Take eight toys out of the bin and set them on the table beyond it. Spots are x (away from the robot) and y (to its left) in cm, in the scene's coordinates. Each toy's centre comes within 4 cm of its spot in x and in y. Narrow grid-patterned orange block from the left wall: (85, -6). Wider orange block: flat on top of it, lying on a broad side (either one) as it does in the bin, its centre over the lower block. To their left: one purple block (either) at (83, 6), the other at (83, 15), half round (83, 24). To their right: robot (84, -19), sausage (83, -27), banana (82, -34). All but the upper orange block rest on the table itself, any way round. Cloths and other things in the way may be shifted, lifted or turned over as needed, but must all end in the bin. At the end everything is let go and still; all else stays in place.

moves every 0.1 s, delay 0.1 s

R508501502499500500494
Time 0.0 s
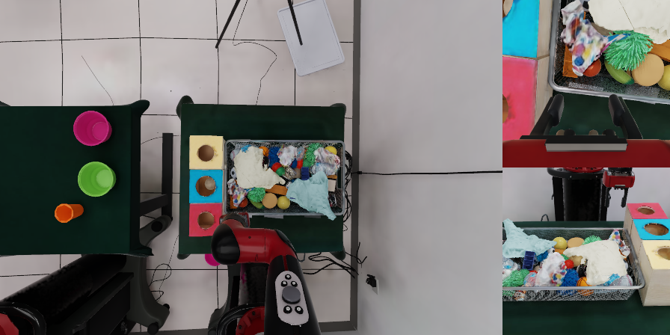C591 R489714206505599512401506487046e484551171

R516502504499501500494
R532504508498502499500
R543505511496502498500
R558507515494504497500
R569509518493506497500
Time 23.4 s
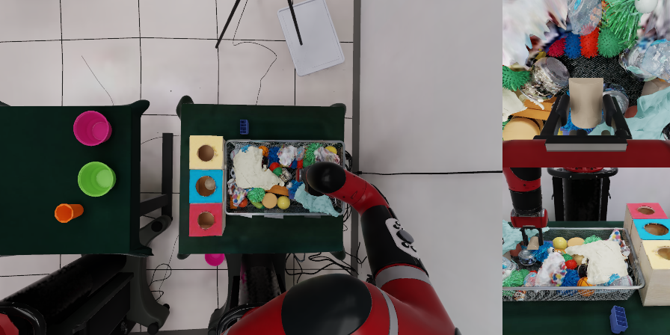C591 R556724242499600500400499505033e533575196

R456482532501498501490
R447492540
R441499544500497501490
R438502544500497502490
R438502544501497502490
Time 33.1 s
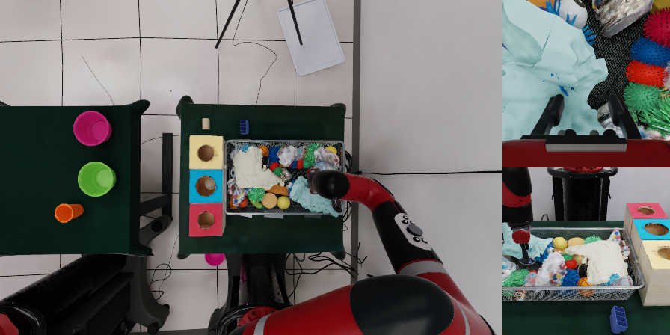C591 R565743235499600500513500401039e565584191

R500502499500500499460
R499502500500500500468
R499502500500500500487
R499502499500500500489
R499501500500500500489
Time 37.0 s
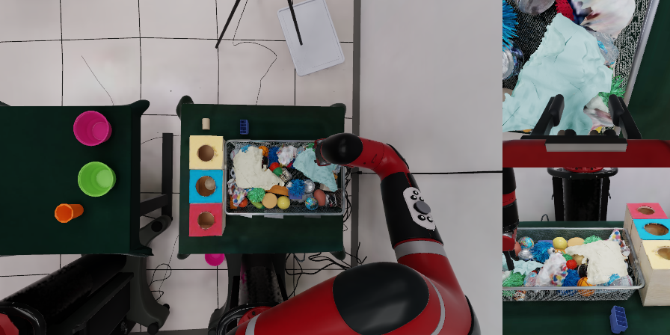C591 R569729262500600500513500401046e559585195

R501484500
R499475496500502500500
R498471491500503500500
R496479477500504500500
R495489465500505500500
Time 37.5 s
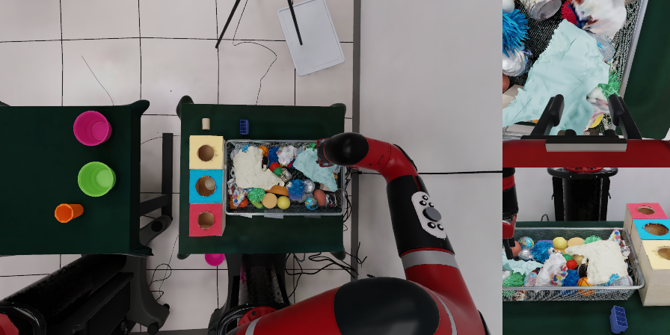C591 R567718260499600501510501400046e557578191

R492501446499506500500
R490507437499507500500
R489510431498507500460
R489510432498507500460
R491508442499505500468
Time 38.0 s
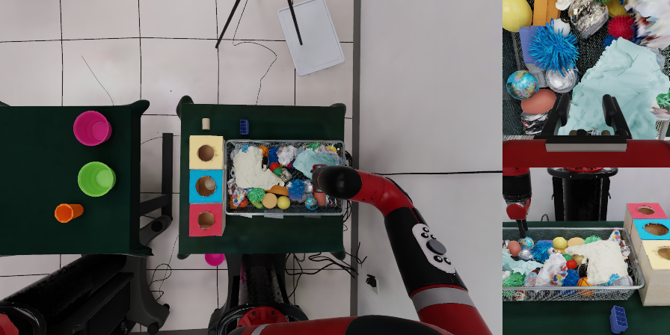C591 R562721233500600501498501400013e556567183

R492507451499504500488
R495504466499503500500
R496503476
R499501489
R500501494
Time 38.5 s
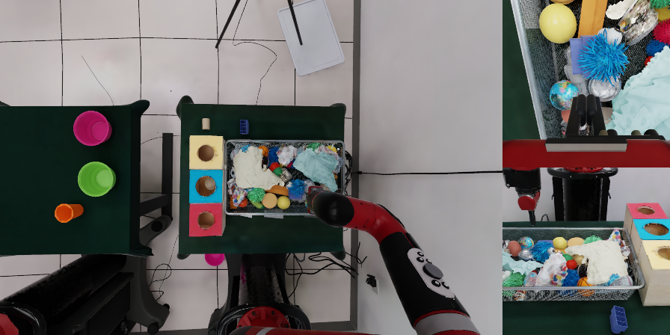C591 R559723219500600500495500400000e556563179

R501501498
R501501498
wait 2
R496506497
R491511495500499500500
R482520491500496500500
R476526489499494500500
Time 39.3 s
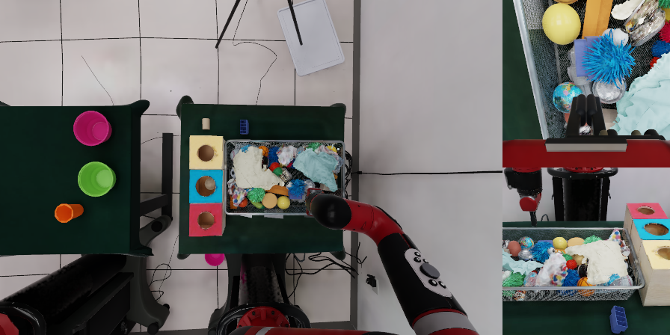C591 R558727217500600501496501400000e556565181

R480528491499496501500
R487528495
R495522498
R498516500
R499512502
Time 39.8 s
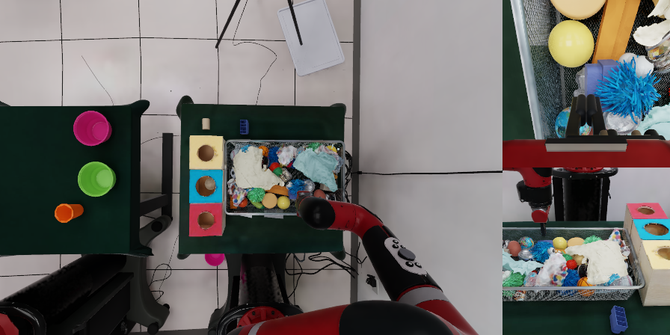C591 R552738214499600500499500400000e556572187

R499511501
R499507503500499500540
R499504505500499500540
R499501507500500500537
R498501507500500500517
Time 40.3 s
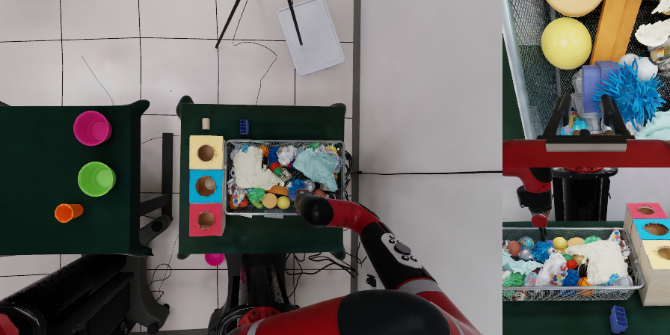C591 R553741215500600500499500400042e557575189

R497500508500500500505
R497500508
R497500508
R497501508
R497501506
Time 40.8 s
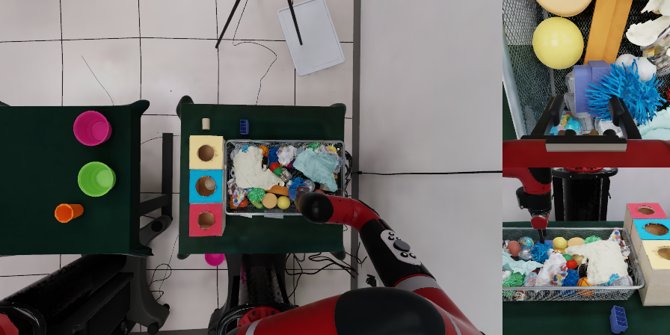C591 R553741218500600500499500400046e556576190

R497500504
R497503503
R497507503
R497510502
R498510501
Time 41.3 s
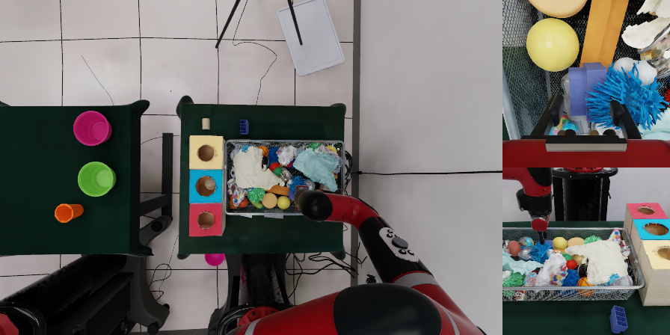C591 R552743219499600500499500400046e556578191

R499510501
R499509501
R499509501
R499510501
R499507502
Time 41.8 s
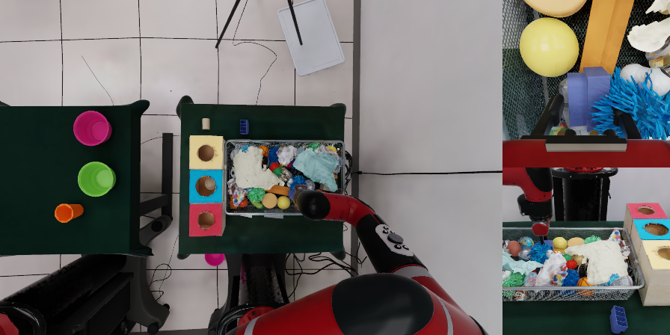C591 R552748218499600500499500400046e557581193

R498503502
R499500502500499500460
R499500502500499500460
R499500502500500500463
R499500501500500500463
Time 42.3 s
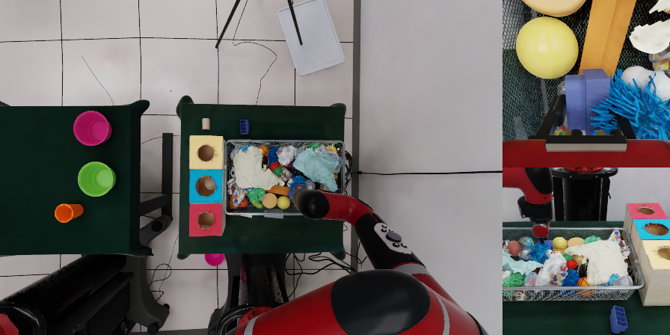C591 R552748219500600500499500400039e557581193

R499500501500500500463
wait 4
R499492501
R499484501
R500474501
R500470500
R501461500501504500490
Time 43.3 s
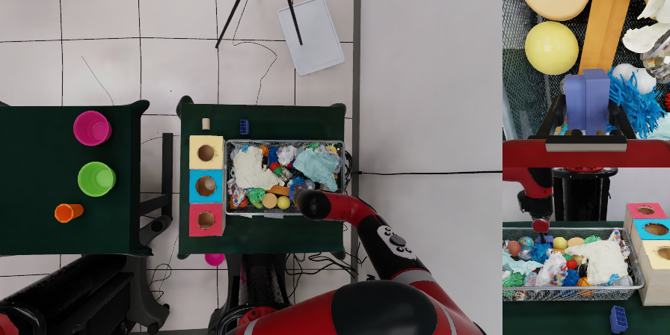C591 R552738219499600500498500400038e554573189

R501454501501507500490
R497454507500509499490
R493458512500510499490
R478473526501511500490
R469486536501513500490
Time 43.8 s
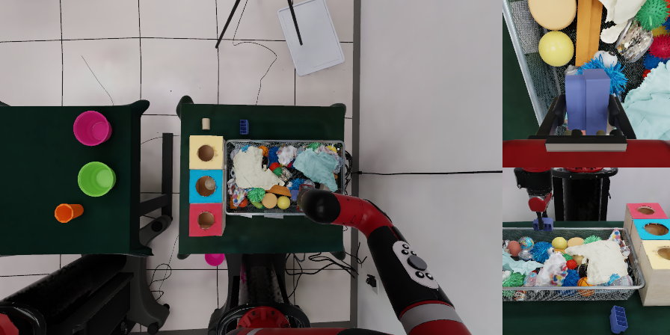C591 R547720225499600500478499403038e543564185

R458496546501515500490
R454500551500518500490
R451502552500519500490
R451502553500520499490
R451502552500521499490
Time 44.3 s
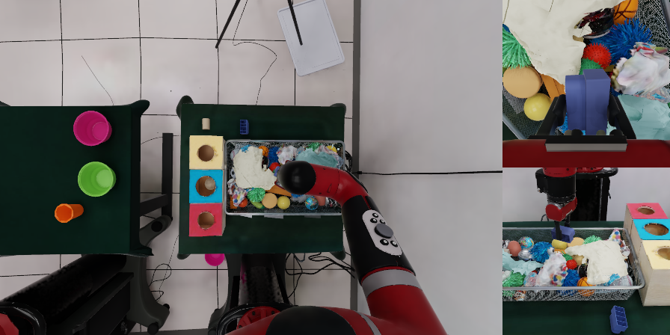C591 R529720247499600500446499416038e524569192

R450502553501521499490
R451503552500522499490
R451503552500522500490
R451503553501521500490
R452504552501521499490
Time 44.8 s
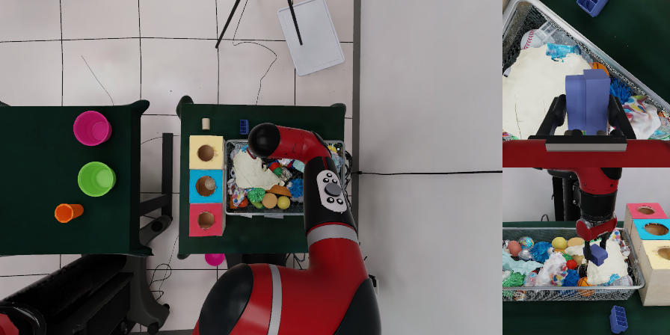C591 R506720273499600500415499448038e500583202

R452505551500520499490
R450506551500519499490
R446514544501518500490
R442522537501517500490
R452533522500513499490
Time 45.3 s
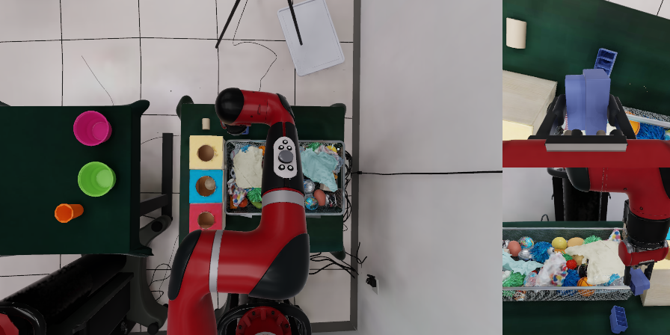C591 R480725296499600500401499487038e481608208

R464540515501510499490
R482548505500508500490
R494551501500507500490
R500547499500504500490
R501541499
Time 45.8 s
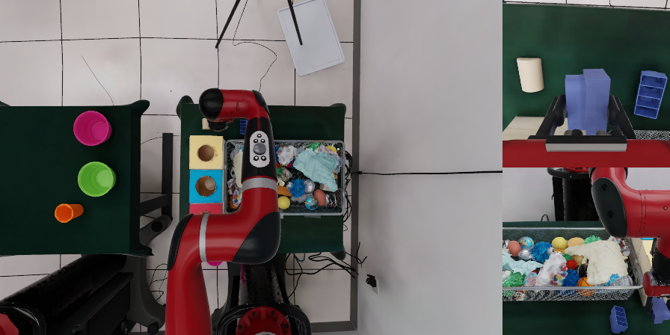C591 R473746298500600501400500498038e475630209

R500530499
R501522500
R502515501
R502512501
R502508500
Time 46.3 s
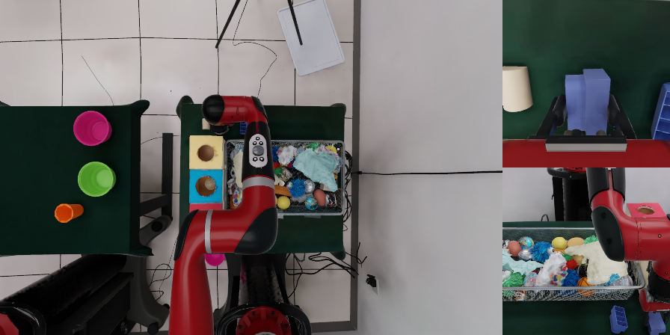C591 R473754298500600501400500498038e475639209

R502504500
R502502500500501500514
R502502500500501500509
R502502500500500500508
R502501501
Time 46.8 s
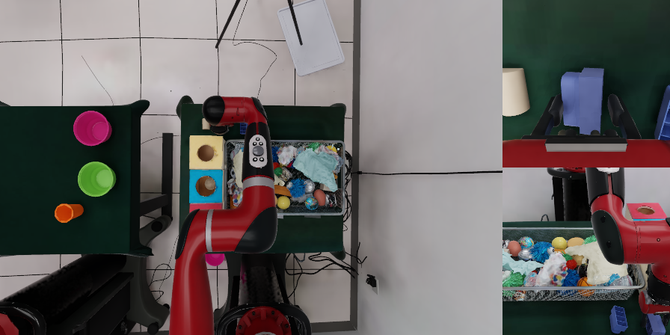C591 R473756298500600501400500499046e475641209

hold
hold
hold
hold
hold
R501492500
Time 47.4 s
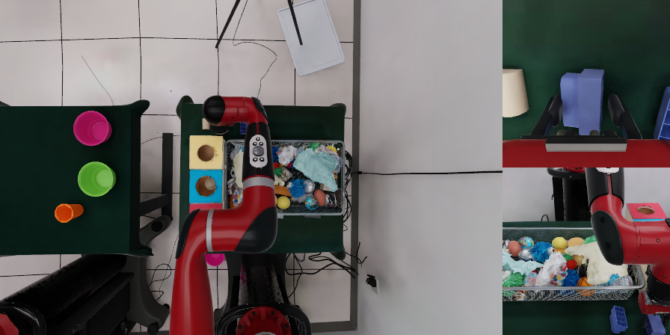C591 R473756298500600501400500499046e475640209

R500483500
R500467501500499500500
R500457502500497500500
R500444502501492501500
R500437501501488501500
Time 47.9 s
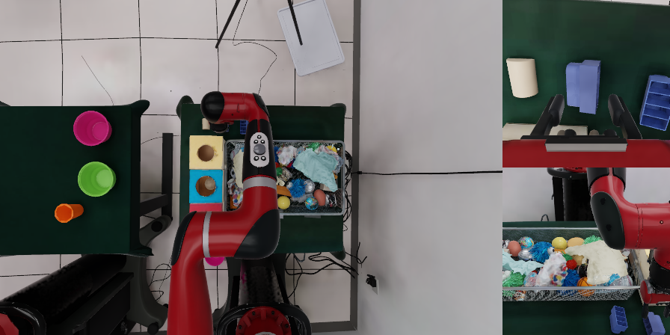C591 R473741298499600500400499492046e476627209

R506442499501489501500
R512452498501490501500
R519472493500492501500
R522485492500493501500
R522494491500494501500
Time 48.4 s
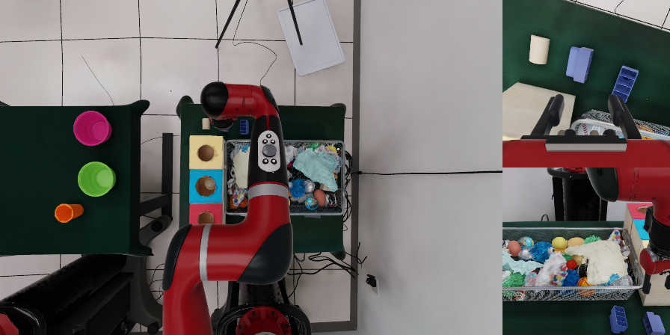C591 R480722296498600501404498472046e481606207

R521497491500495501500
R527497484500491501460
R535497477500488501460
R545497461500483501468
R550498451500479502488
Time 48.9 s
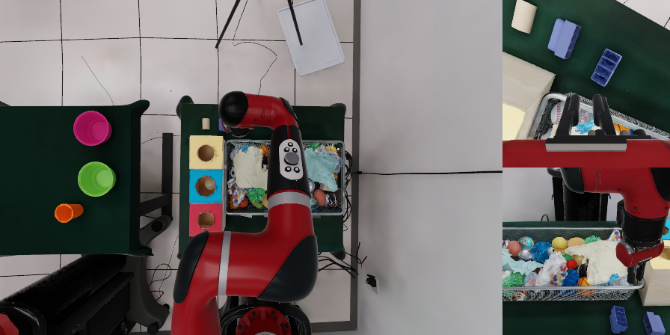C591 R492722287496600501413497451000e493594206

R553499442499477503500
R555499441499476503500
R556499440499476503500
R555498441500476503500
R555499441500476503500
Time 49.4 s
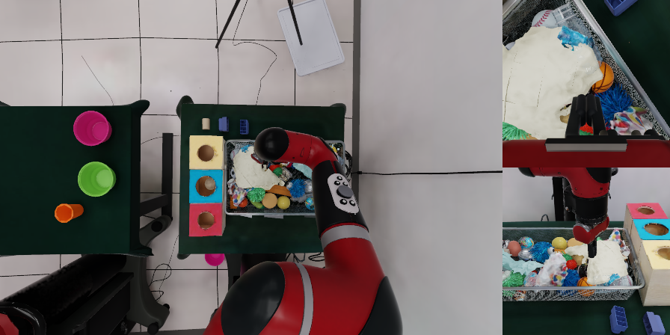C591 R520723256492600498451494413000e522576197

R555499441500477503500
R555500442500479502500
R555500441500480502500
R553500443500482502500
R552500445500485502500
